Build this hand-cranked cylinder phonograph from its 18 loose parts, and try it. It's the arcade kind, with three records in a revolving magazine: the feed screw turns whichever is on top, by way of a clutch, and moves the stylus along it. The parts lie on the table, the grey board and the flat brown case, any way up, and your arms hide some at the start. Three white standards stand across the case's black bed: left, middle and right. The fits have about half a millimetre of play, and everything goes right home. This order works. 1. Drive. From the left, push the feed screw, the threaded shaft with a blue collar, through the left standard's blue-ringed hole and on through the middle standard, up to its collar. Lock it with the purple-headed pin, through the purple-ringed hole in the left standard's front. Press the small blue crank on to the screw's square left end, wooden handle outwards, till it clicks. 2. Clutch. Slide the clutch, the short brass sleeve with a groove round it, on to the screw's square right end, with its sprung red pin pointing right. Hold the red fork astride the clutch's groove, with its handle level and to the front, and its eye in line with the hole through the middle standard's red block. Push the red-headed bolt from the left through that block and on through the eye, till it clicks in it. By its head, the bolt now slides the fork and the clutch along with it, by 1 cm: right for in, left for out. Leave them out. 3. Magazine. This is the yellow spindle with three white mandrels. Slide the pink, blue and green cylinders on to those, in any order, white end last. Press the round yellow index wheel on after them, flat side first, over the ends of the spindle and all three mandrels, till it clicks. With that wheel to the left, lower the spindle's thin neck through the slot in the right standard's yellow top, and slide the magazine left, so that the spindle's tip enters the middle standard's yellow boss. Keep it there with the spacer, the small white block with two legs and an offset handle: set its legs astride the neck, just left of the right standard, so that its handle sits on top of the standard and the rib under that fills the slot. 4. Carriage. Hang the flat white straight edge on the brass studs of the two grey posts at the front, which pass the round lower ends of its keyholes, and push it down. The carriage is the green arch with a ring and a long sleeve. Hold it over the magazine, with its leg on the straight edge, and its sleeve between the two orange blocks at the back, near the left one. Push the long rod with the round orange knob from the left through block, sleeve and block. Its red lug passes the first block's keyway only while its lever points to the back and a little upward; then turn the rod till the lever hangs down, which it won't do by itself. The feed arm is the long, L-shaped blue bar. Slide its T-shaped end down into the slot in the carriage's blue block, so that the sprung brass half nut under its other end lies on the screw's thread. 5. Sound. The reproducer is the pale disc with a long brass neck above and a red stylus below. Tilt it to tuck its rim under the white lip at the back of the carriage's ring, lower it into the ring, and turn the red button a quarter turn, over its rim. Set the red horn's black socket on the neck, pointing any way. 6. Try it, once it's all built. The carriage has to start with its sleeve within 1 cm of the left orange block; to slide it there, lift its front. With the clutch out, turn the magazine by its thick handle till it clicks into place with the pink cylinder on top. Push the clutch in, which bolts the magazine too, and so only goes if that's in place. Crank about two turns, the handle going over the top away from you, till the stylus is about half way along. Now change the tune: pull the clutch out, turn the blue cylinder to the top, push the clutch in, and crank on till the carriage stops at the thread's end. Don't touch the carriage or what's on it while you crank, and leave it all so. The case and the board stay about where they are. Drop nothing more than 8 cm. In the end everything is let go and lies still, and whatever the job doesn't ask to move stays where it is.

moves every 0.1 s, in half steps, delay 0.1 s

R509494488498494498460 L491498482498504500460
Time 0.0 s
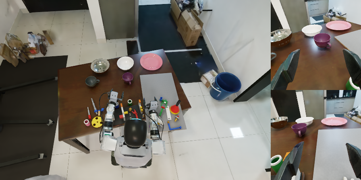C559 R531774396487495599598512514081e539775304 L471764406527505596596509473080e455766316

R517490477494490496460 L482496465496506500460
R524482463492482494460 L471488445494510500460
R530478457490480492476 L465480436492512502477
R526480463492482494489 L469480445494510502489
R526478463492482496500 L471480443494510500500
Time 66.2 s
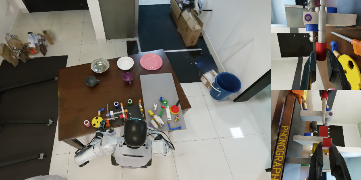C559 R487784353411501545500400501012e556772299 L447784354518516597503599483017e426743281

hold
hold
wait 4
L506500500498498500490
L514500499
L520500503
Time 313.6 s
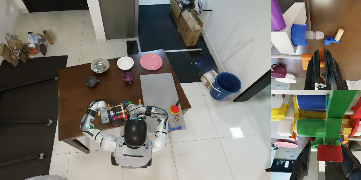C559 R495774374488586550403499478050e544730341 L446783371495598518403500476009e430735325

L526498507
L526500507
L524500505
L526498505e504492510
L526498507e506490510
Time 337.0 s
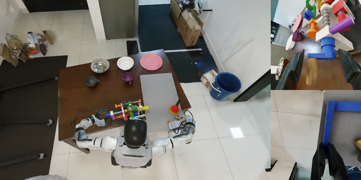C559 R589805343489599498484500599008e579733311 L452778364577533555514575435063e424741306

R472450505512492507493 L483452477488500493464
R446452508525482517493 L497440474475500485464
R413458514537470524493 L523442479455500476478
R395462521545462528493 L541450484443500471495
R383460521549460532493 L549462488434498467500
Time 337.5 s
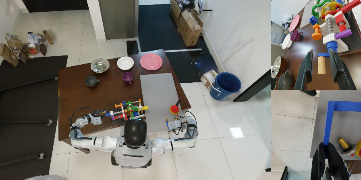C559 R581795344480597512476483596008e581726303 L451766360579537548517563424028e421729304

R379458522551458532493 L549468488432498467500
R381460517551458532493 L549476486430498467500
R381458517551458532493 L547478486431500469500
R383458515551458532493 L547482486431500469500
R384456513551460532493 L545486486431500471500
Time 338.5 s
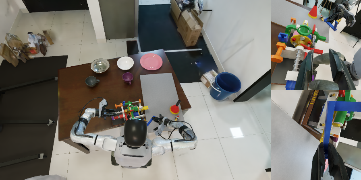C559 R532777354424547544463412530008e581727303 L472756356596527512522462410028e422722310

R390452511553462532493 L544514488433502473500
R394452511553462532493e480562549 L542518490435500473500
R398452513553464532493e472566551 L540520490435500475500
R413454516551470528493 L536522492441502477500
R423454516547474524493 L532524495449502480500e519554519
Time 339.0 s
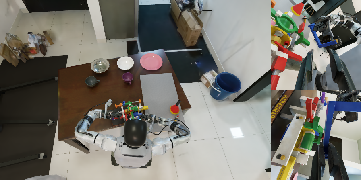C559 R508768356405511529484402487008e577738314 L482759353600509500507420440028e425730316

R440464511537480518493 L526524497461500484500e517550513
R452468508529484517493 L518522499469500489500
R474478505519490511493 L508514504486500497500
R488482501510494506493 L504506504494500498500
R496484498506498504493
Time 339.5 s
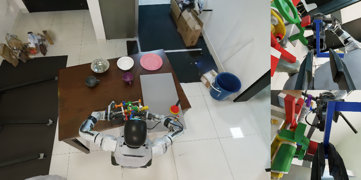C559 R497764358402496518497406467008e571745321 L487764352600500499499408462028e428738319

R494484496504498504493 L504498502
R494484496504498504493 L504498500
R494486496504498504493 L504498500
R496490496
R498494498
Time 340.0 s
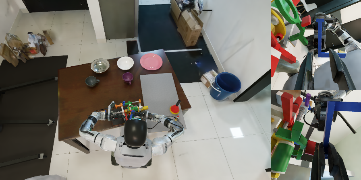C559 R497763358402495518498406465008e571744321 L487764352600499499499407462028e428738319

R498496498
hold
hold
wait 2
L516500501500498498500
L530498503500498496500
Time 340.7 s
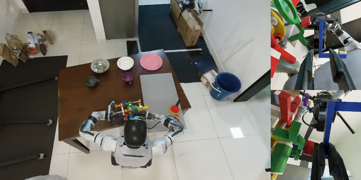C559 R496762358402495517499407464008e571744321 L487764352600499499499407462028e428739319

L538496502500498494500
L534496500
L528494501500498498500e508526494
L524496501e508526492
L520496499502498500500
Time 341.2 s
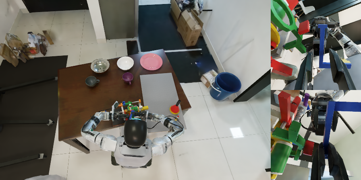C559 R496762358402494517499407464008e571744321 L494763353600495501496407463028e430742320

L516498499
L516500497
L518498497
L514498497
L510496498e508516496
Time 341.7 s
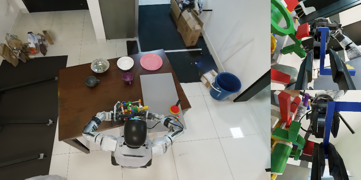C559 R496762358402494517499407464008e571744321 L498764353600496502497407463028e431745319

L504496498e506516496
hold
hold
L502502496
L502502496
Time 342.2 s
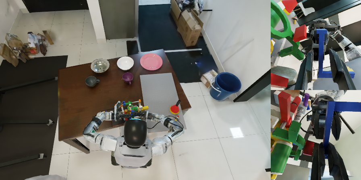C559 R496762358402494517499407464008e571744321 L498763353600495502496407462028e432747319

hold
hold
L500500500500500500472
L500500500500500500472
L500500500500500500486
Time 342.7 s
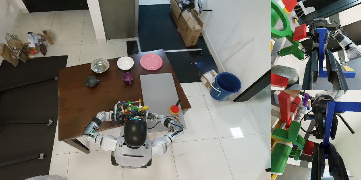C559 R496762358402494517499407464008e571744321 L498763353600496501497407462011e432747318

L500500500500502498493
L500500500500500498493
L500500500498500498493
hold
hold
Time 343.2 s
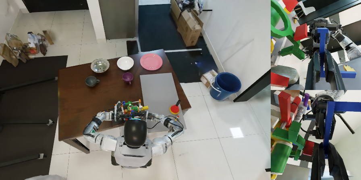C559 R496762358402494517499407464008e571744321 L498763353600496501497407462008e432747318

hold
hold
R500500500500500500519
R500500500500500500519
R500500500500500500514
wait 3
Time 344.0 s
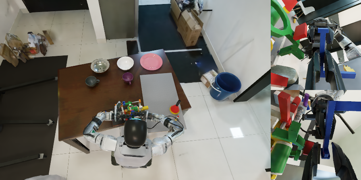C559 R496762358402494517499407464025e571744321 L499763353600495501496407463008e432747319

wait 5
R520502497
R538502494
R566512491498506492510 L494494506506504508493
R580522490493510482510 L491488512511508516493
R590532492488522466506 L481488519517512527493
R590540494482528455500 L475492521522514535493e501466528
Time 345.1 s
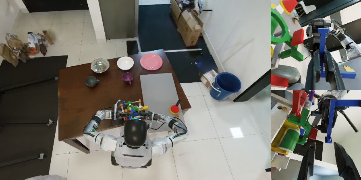C559 R509764358403501524491407466034e576739315 L498761355600500498499409458008e432744321

R594546496478536449500 L467494528528518545493e506456534
R594548496476538449500 L462492536532520551493
R596548498478538449500 L458496542535520554493
R598550498478540447500 L454504542533518557493
R600550499478540447500 L452510542533518559493
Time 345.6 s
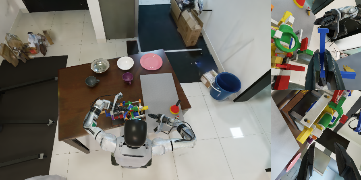C559 R531773358421542546448416487035e582728303 L492757362593534487518426436008e434733330

R602548499478542447500 L448512544533518559493
R606548499477542445500 L448516544535518558493
R608546499477542445500 L446516548537518558493
R610546499479542445500 L448516548537518556493
R614546497479544443500 L448518550537518556493
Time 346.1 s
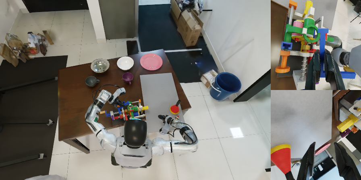C559 R553782358461574555419444518035e582722297 L484757370569571487529456415008e439722336

R616544497479544443500 L448520548537518556493
R616544495479544445500 L450520550537520556493
R604538495482540451500 L456524546534518550493
R600534495484536453500 L460530542530516545493
R584528492486528461500 L471536529521508529493
